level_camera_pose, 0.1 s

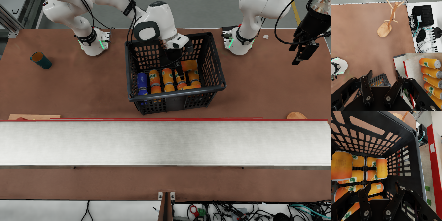R 75 784 469, 33 85 -42, 9 -47 -88, 78. L 478 536 399, 7 97 -24, -25 -21 -95, 77. Camera 1019, -1 95 32, 100 1 0
R519696367533585458509453412078 L619634350507597476475479405077

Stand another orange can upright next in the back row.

R528707365535586463511457411077 L619634350507597476475479406077
